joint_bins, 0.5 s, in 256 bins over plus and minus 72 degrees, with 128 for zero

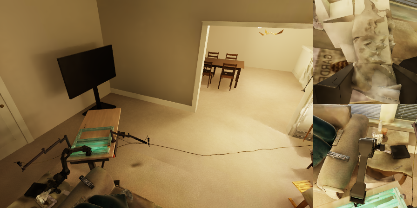R joints -30 144 63 54 18 -9, 440 -313 190, 58 -69 -43, -64 -71 28, 35. Camera 1518 727 1856, -86 8 -51, 10 100 0

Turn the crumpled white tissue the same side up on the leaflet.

128 121 127 130 129 47 85
